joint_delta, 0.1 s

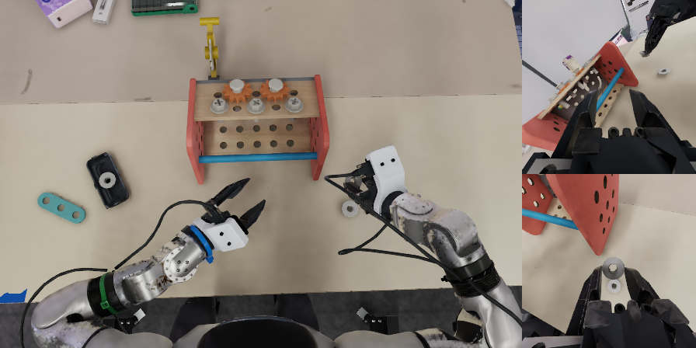R joints -21 -81 5 -19 100 60 -12, 284 -189 100, 54 34 -77, 35 -92 -16, 32. L joints -27 56 -46 -49 -23 28 14, 259 -1 140, 68 -72 -17, -69 -53 -50, 45. Camera 103 -6 847, 26 -1 -97, -2 -100 1

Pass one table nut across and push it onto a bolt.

R544534455404537453446468 L503486463512549480501501
